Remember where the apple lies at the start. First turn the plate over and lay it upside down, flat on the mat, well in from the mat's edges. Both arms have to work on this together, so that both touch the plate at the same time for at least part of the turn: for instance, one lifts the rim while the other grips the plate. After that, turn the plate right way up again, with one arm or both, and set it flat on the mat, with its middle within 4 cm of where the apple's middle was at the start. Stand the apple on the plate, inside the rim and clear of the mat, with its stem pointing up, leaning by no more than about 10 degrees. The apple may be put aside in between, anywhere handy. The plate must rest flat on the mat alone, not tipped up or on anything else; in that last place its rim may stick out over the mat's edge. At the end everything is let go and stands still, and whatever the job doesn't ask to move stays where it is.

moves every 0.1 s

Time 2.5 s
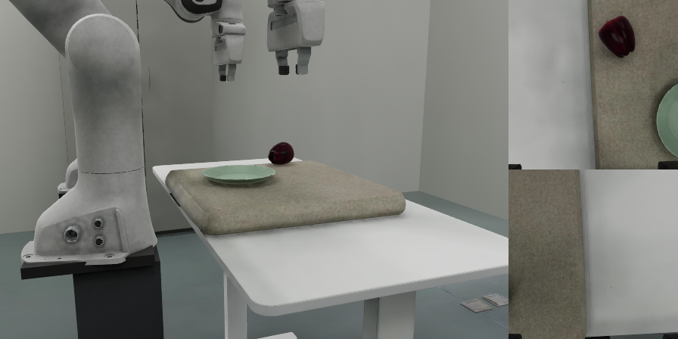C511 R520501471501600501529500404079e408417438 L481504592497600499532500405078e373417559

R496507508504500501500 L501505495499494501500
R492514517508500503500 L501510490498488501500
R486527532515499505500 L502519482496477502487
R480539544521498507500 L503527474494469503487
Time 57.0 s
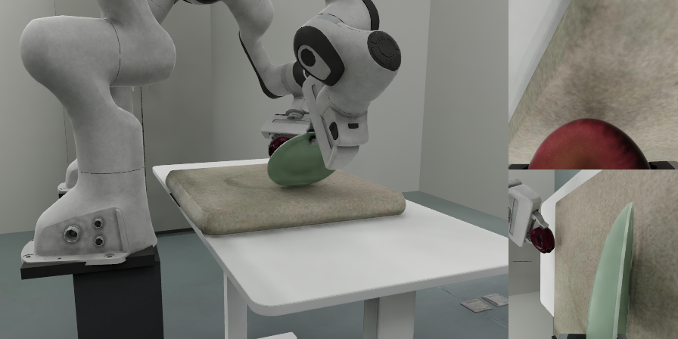C511 R532533500467559574524581446007e469415444 L521552595457567439582500442066e464438584

R493460532480474488493 L494460518518501487500
R493456535477470485493 L492468519524502483500
R493459535476469481494 L491476519528502480500
R494462534477468480493 L489480518529502480500
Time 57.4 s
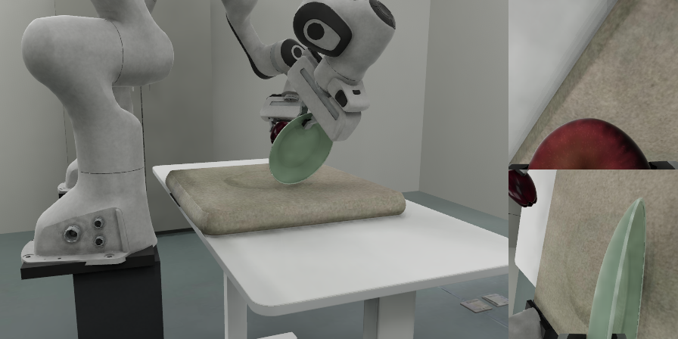C511 R528526511456575549551566445007e462413454 L522543602470585457582500443066e452426579

R496467533480469478493 L489482518530502479500
R497470533482469478493 L489482518530502479500
R499476533485469477493 L491481518530502479500
R500482533487469475494 L492480518529502479500
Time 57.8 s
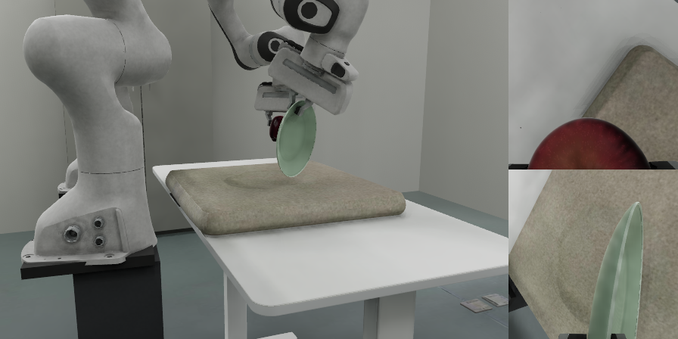C511 R524521523461590521580544459006e455412462 L521538608490599486582501443066e438418576

R501487534489469473494 L493479518529502478500
R501491535491468473494e476500518 L494479519529503478500
R502494534493467472494e477500517 L495479518528503478500
R502495535495467472494 L497480516525502480500
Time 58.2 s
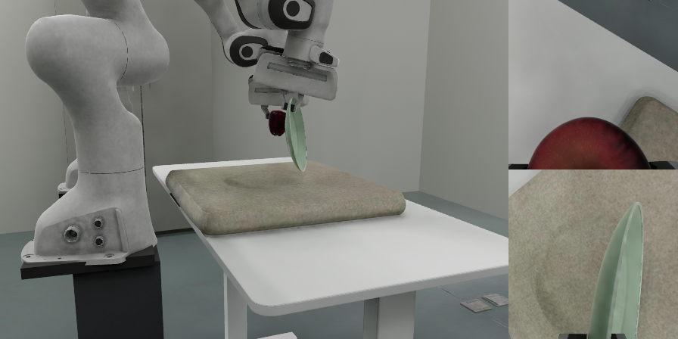C511 R522521534480598504597520487006e452412465 L519533615511598519582502443066e428413576

R504495523498477479494 L498484510518502484500
R504499522499477479494 L499486509515503487500
R505502522500475477494 L501486511515503488500
R505506527501471474494 L502489510511503491500
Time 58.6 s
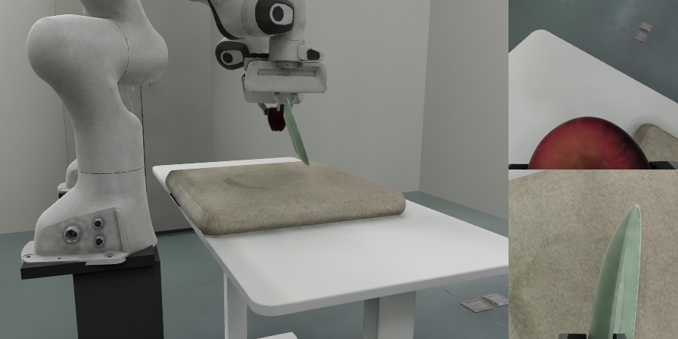C511 R520522544500600502599500513007e451412466 L519530617524591535582500443066e423412577

R504506528502471475493e524501487 L502492508507502495500
R504506522503477481493e533502482 L502494507504502498500
R504508526507477484493e549505477 L502494507503503499500
R502512532511474485493 L502494507503503499500
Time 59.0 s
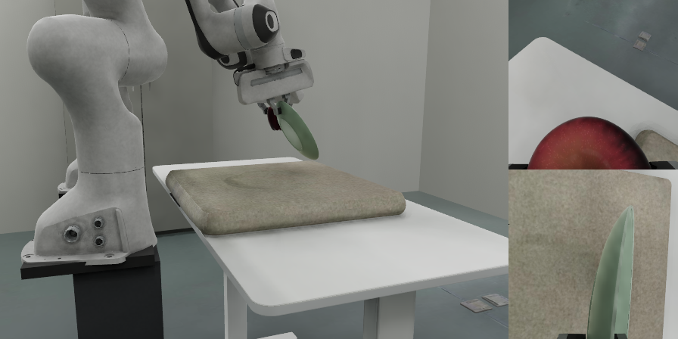C511 R519525552524597507588475540007e456413465 L519530617526589537582499443066e422412577

R499518538514471485493 L502494507503503499500
R497519540514471486493 L502495506
R500512531511479490493 L503496504
R506508530511481490493 L503498502
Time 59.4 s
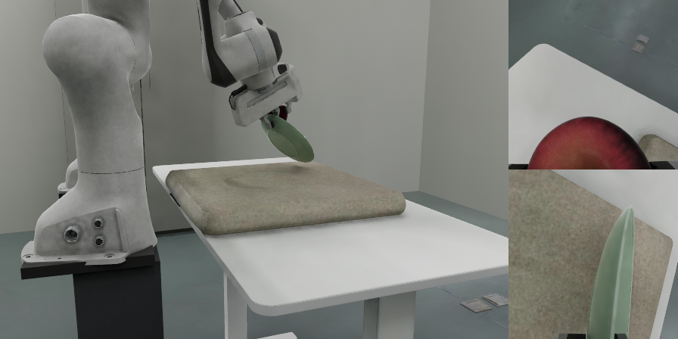C511 R513534560530592526570460560008e472418464 L518528619528588538581500441066e422412578

R514498526510486490493 L503499500
R517495531512486488492 L502501499
R518493529511487489492 L501501498
R516496533513486489492 L501502499
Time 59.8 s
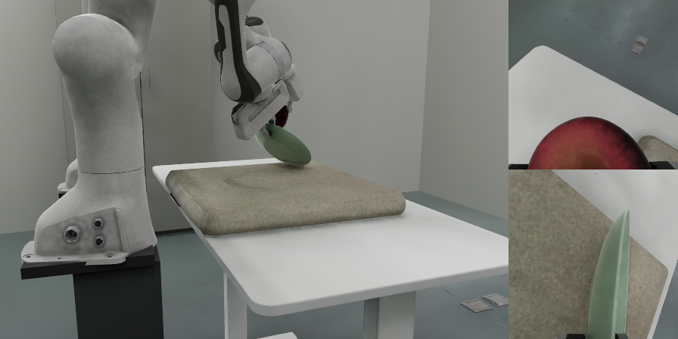C511 R512539565531587539555450567008e480422467 L519528618528588538581500441066e422412578

R516494530511489491492
R514498534513486491492
R516494530511489492492 L500502501
R516492530512490493492
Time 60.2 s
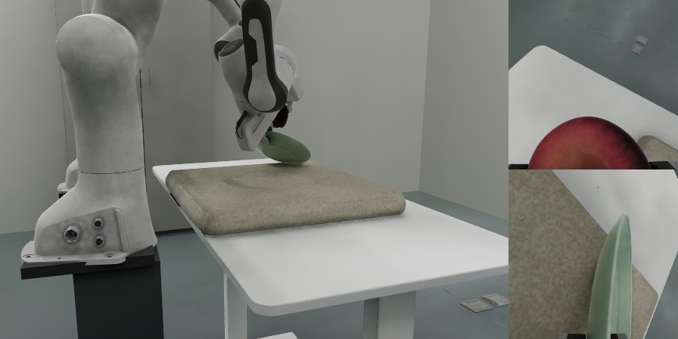C511 R511544570530581551541441570007e488428469 L519528618528588538581499441066e422412578

R515490530511491494493
R517485525510495495493
R518482519507498496493
R520479514506501496493
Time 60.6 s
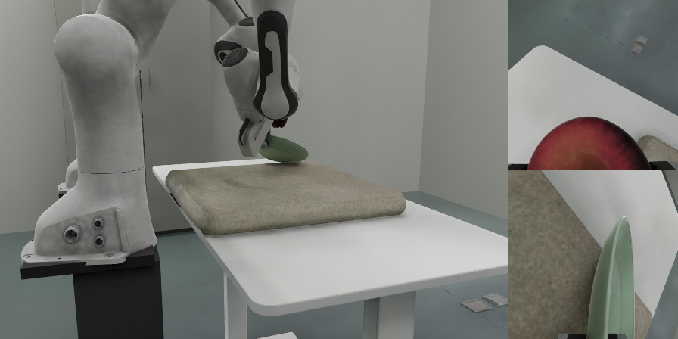C511 R510547574526578557536437569007e494433469 L519528619528588538581499441066e422412578

R520478510505502495493
R520476509504502495493
R520476509504502495493
R518479507503502495493
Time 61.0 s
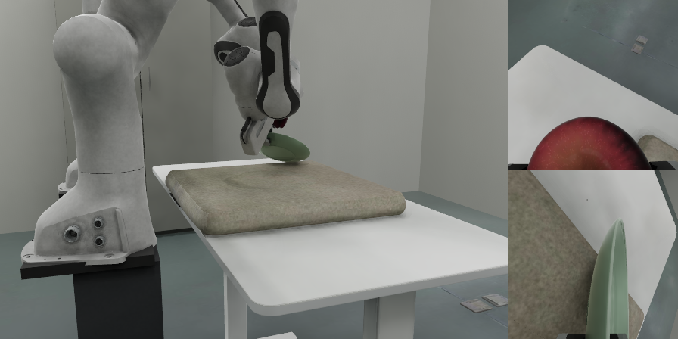C511 R512544576528576559536435567008e495434468 L519528619528588538581500441066e422412578

R514484504502501496492
R508490501
R502496499
R498499498
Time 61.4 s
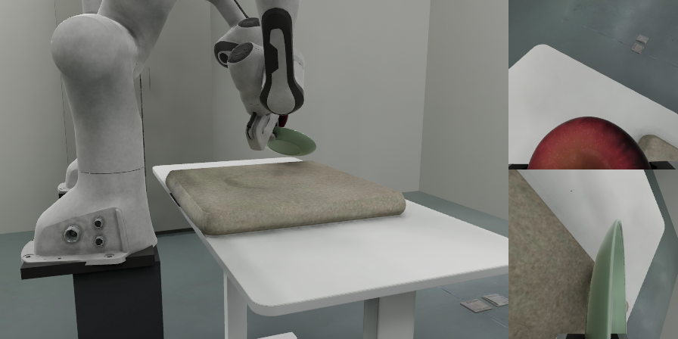C511 R515541577530574560535433566008e495434467 L519529618528588538581500441066e422412578

R497499498
R497499498
R497500497
R498500497
R498500497
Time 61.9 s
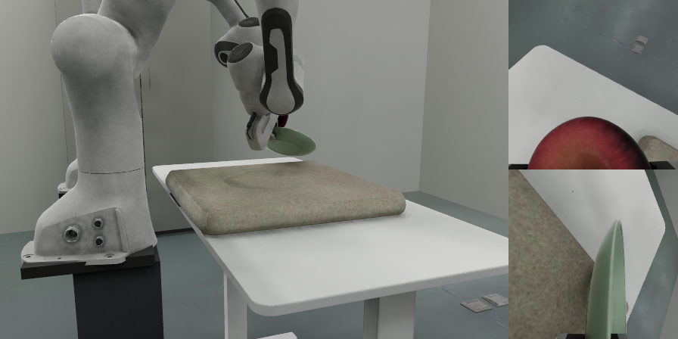C511 R515541577530574560534433566008e495433467 L519528619528588538581500441066e422412578

R498499498
R499499498
hold
hold
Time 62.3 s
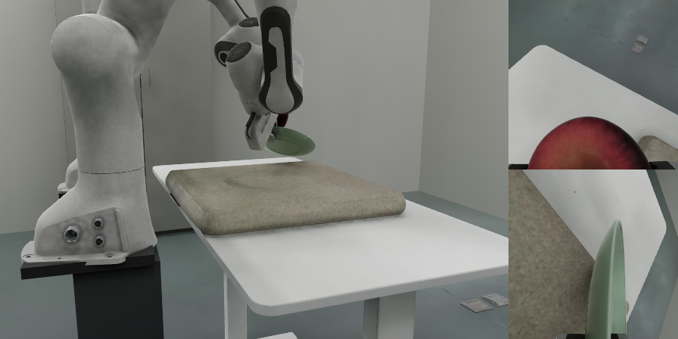C511 R515541577530574560533433567008e494433467 L519529619528588538581500441066e422412578

hold
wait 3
R501507501
R502512502
R502515502
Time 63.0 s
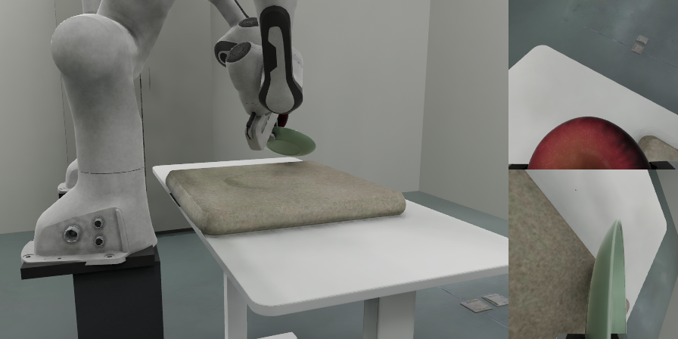C511 R515541576531574559533433567008e494433467 L519529619528588538581500441066e422412578

R501518503
R500517504
R499517505
R499515506502499502514
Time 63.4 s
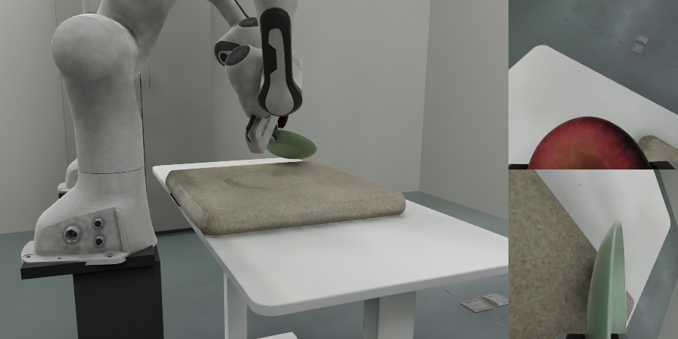C511 R515543575532575558533433567008e495433467 L519529619528588538581500441066e422412578

R499513506502499502514
R500511506502500502514
R499510506
R499510506
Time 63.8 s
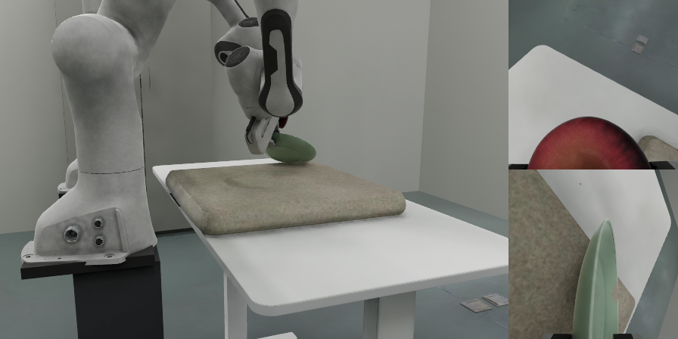C511 R515544575532574558533433567023e495434468 L519529619528588538581500441066e422412578

R499510506
R499510506
R499510506501499503519
R500508505501499503519
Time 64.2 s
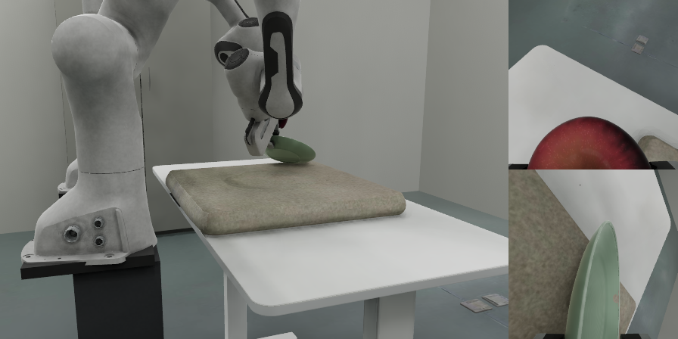C511 R515545576532574559534433566037e496435468 L519529619528588538581500441066e422412578

R501506504501499502511
R501504502
hold
R501498499
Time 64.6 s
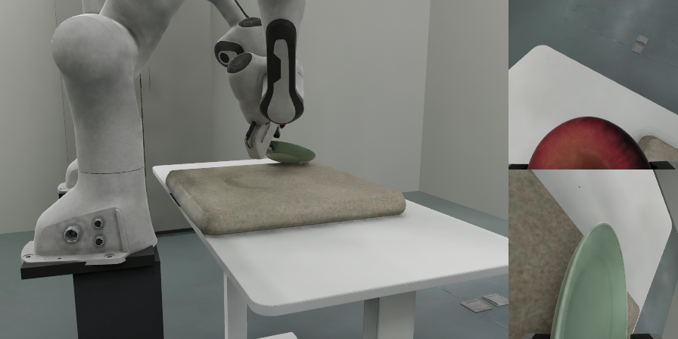C511 R515547578530574560535433565043e499438468 L519529619528588538581500441066e422412578

R501497498499499499517
R500497497499500499517
R500498497499500500510
R499499496
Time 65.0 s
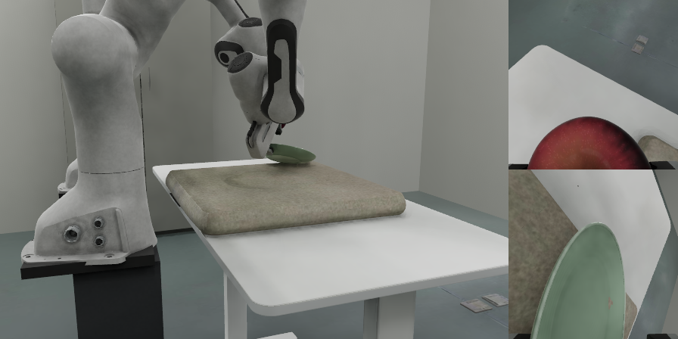C511 R515547578530574560534433566061e499438468 L519529619528588538581500441066e422412578

R498499496
R498499496
R498502496499500500517
R497505496499500500517
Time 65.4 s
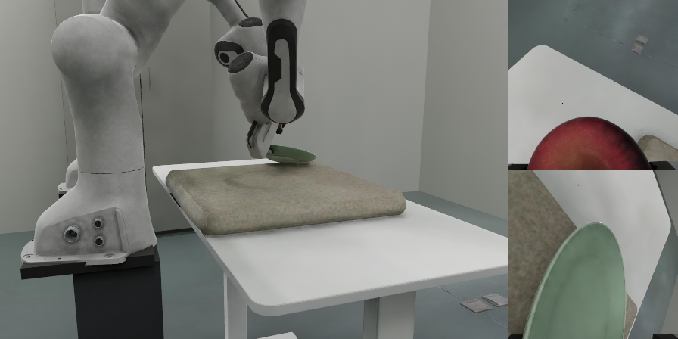C511 R516547578530574560534433566073e499438468 L519529619528588538581500441066e422412578

R497509495499500500510
R496514494
R496518494
R496521495
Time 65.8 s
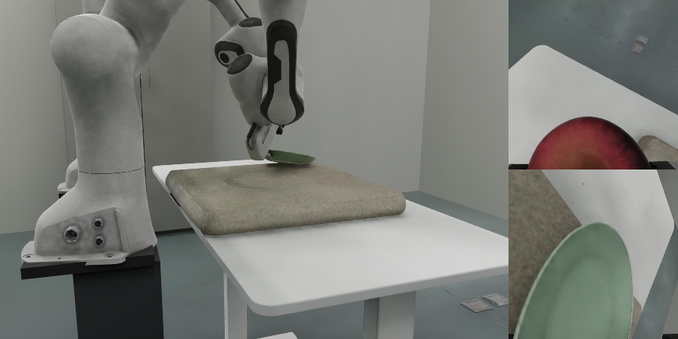C511 R515548577530574559534433566078e500438467 L519529619528588538581500441066e422412578

R496520495
R495519495
R492514489499501502500
R489510484497501503500
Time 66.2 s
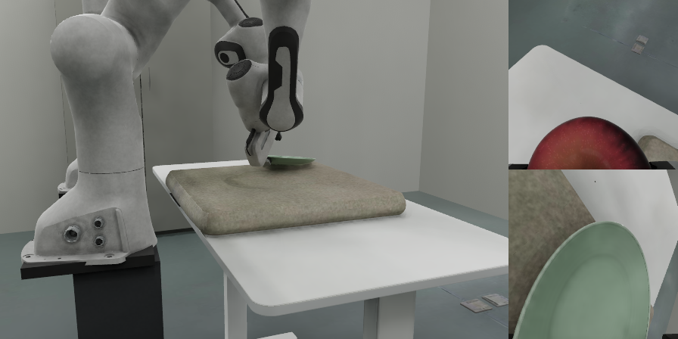C511 R514552575530575559534434567078e502440467 L519529619528588538581500441066e422412578

R486507477496501503500
R483505472495501503500
R483493469496501502500
R482482466496501501500
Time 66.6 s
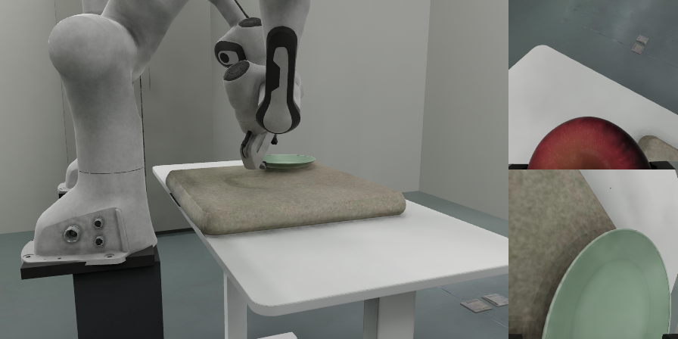C511 R511553570527577557535436569078e501438465 L519529619528588538581500441066e422412578

R484470467497501501500e458456491
R486462468497502500500
R490470475497503499500
R493481481497504498500
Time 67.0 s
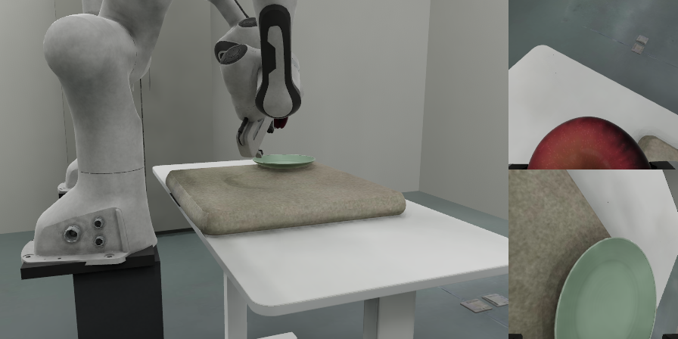C511 R509544565526577558534437570078e494431461 L519529619528588538581500441066e422412578

R494492485497504499500
R493499488497504501500
R494503490498503502500
R495503491498503502500
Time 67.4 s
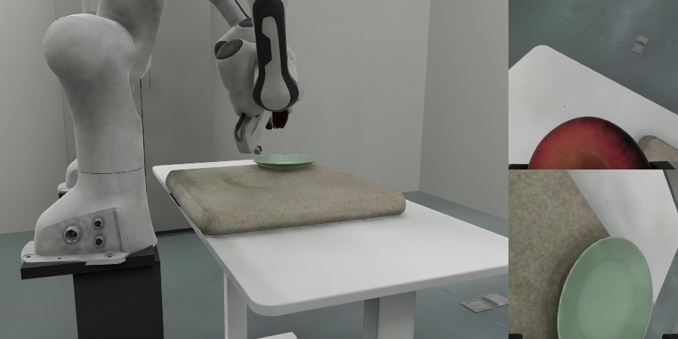C511 R508543563527578557534437570078e489427462 L519529619528588538581500441066e422412578

R497502492498503501500
R499501494
R500499496
R500498499
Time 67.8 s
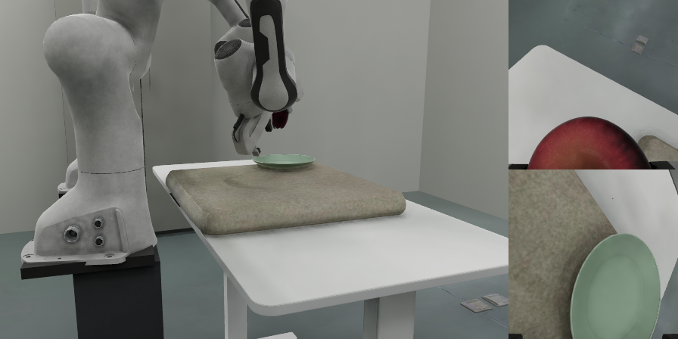C511 R507543561528579555537439570078e488426462 L519529619528588538581500441066e422412578

R499498502
R499499503
R499501502
R500502501
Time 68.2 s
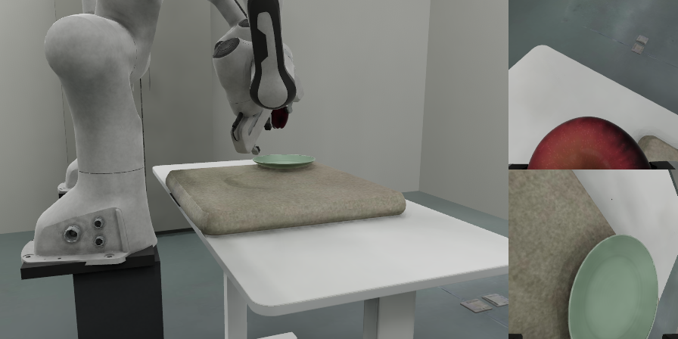C511 R507543561528579554536439570078e486425463 L519529619528588538581500441066e422412578

R501502501
R501502500
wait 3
R500496492
R501491483499499501500
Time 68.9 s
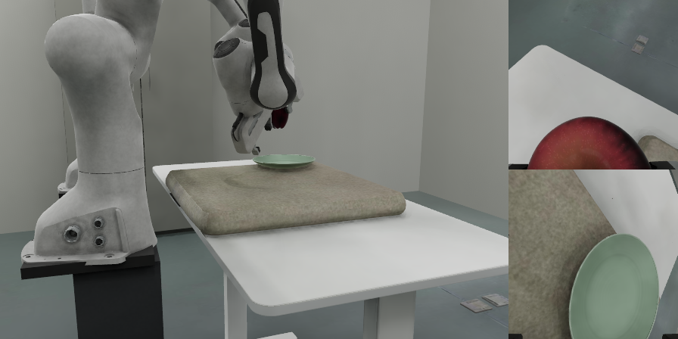C511 R507543561528579554537439570078e486425462 L519529619528588538581500441066e422412578

R501484470497499502500 L500502492
R503477459496500502500 L501505484
R503475459496500500500 L501506481
R502473456495500499500 L500510470
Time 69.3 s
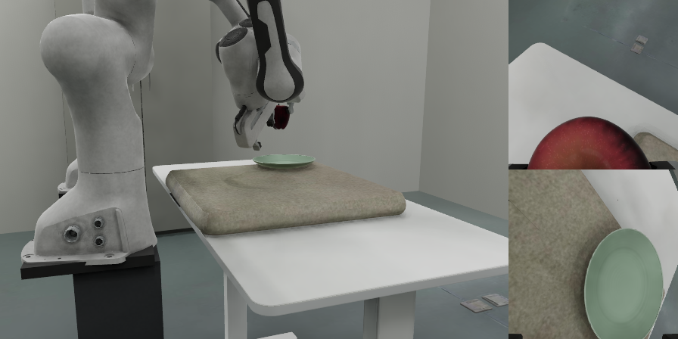C511 R508538553523582553539442572078e481421459 L520529615528588538581499442066e423412577

R500473454494500499500 L500513462
R500477457494500498500 L498514461
R501478455494500498500 L498516457
R501479453493500498500 L498516457
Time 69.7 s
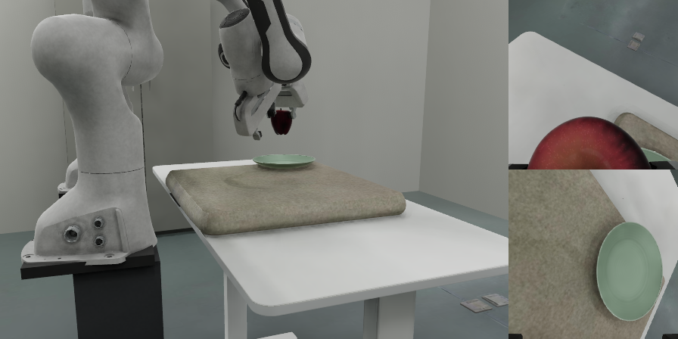C511 R508531542523583551540445573078e470416456 L521532603528588538581499442066e424412575

R501482456494500499500 L498515461
R503485458493500500500 L498518461
R503487460493500500500 L498522462
R503491467494500500500 L498520470
